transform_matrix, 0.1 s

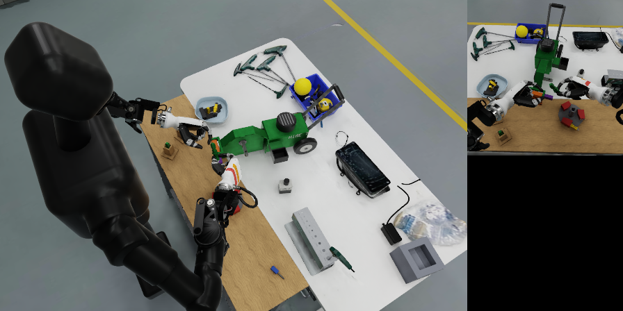R 340 -3 207, -8 99 -7, 95 6 -30, 11, tips -40 132 183, -45 168 202, -47 126 145, -65 132 133, -87 137 128. L 326 48 213, 15 -98 -10, 98 16 -13, 22, tips 36 109 196, 39 167 208, 41 119 149, 61 124 139, 84 127 136. Camera 92 -569 1270, 24 44 -86, 87 -49 0
right matrix: 0.289 0.954 -0.083 0.340 0.089 0.060 0.994 -0.003 0.953 -0.295 -0.068 0.207; gripper: 0.011; thumb: -0.040 0.132 0.183; index: -0.045 0.168 0.202; middle: -0.047 0.126 0.145; ring: -0.065 0.132 0.133; little: -0.087 0.137 0.128
left matrix: -0.141 0.979 0.147 0.326 0.082 0.159 -0.984 0.048 -0.987 -0.127 -0.103 0.213; gripper: 0.022; thumb: 0.036 0.109 0.196; index: 0.039 0.167 0.208; middle: 0.041 0.119 0.149; ring: 0.061 0.124 0.139; little: 0.084 0.127 0.136

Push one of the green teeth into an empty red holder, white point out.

right matrix: 0.256 0.961 -0.108 0.358 0.076 0.091 0.993 -0.036 0.964 -0.263 -0.050 0.213; gripper: 0.000
left matrix: -0.149 0.978 0.146 0.321 0.086 0.160 -0.983 0.056 -0.985 -0.134 -0.108 0.192; gripper: 0.029
